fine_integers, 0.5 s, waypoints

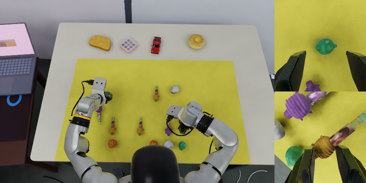R 248 -163 38, -16 7 -98, 81 -56 -17, 27. L 410 180 62, 58 -16 -80, -22 -98 3, 53. Camera -10 42 972, 43 -1 -90, -2 -100 0
24810,-16300,3768,-26574,-13962,1691,2686,40979,17968,6169,28664,-3016,9609,5278

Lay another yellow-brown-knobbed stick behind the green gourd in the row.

24227,-16211,2955,-27672,-10977,1305,19,40922,17975,6160,28606,-3021,9606,5378
